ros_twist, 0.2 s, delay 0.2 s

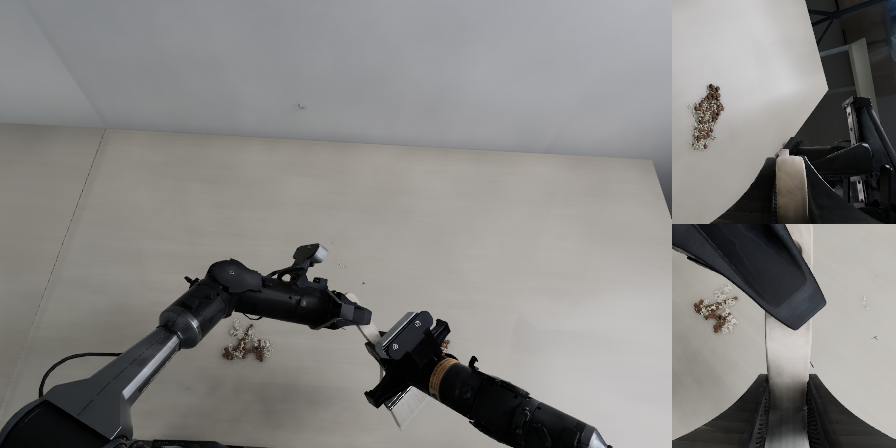R 191 -34 202, 47 57 -67, 70 -71 -11, 21. L 229 -5 227, -1 -88 -47, -30 -44 84, 10. Camera 35 43 910, 46 -1 -89, 3 -100 2

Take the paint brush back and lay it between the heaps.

right_twist: {linear: {x: -0.002, y: 0.006, z: 0.005}, angular: {x: 0.02, y: 0.03, z: 0.00}}
right_gripper: {position: 0.000}
left_twist: {linear: {x: -0.004, y: 0.023, z: 0.012}, angular: {x: 0.00, y: 0.00, z: -0.02}}
left_gripper: {position: 0.055}
